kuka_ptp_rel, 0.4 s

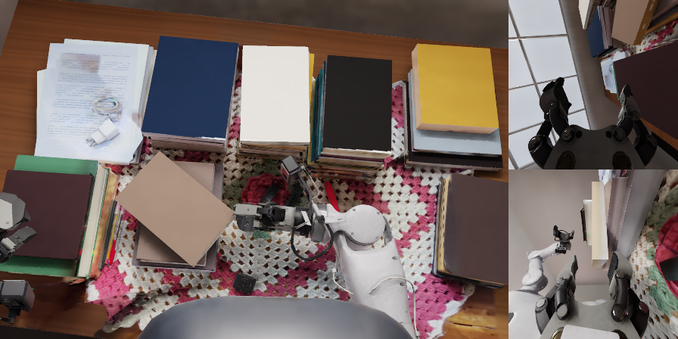R joints -72 -85 76 -67 4 -14 73, 372 48 91, 9 100 -3, 0 -3 -100, 58. L joints 80 32 -24 -119 94 52 21, 310 386 265, 77 -54 -34, -28 19 -94, 95. Camera 188 6 1001, 29 2 -96, 6 -100 0

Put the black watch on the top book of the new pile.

R: PTP_REL {A1 0.25, A2 2.91, A3 -2.88, A4 -0.55, A5 3.64, A6 -0.21, A7 -1.57}
R: GRIP(57.8)
L: GRIP(95.3)
